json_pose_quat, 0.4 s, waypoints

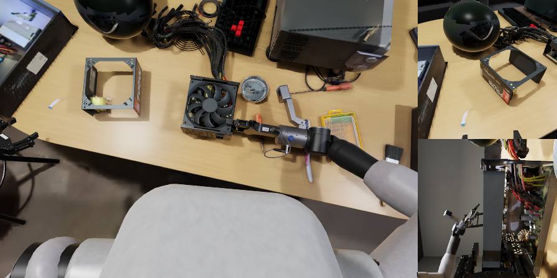R 314 -28 70, 12 99 0, 0 0 -100, 41. L 254 524 141, 70 -41 -59, -49 -87 2, 70. Camera 120 25 834, 19 1 -98, 5 -100 0
{"right": {"position": [0.314, -0.028, 0.070], "rotation": [0.705, -0.706, 0.045, -0.043], "gripper": 0.041}, "left": {"position": [0.254, 0.524, 0.141], "rotation": [0.123, 0.862, -0.225, 0.438], "gripper": 0.070}}

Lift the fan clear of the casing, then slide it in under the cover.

{"right": {"position": [0.314, -0.023, 0.071], "rotation": [0.705, -0.706, 0.043, -0.045], "gripper": 0.000}}
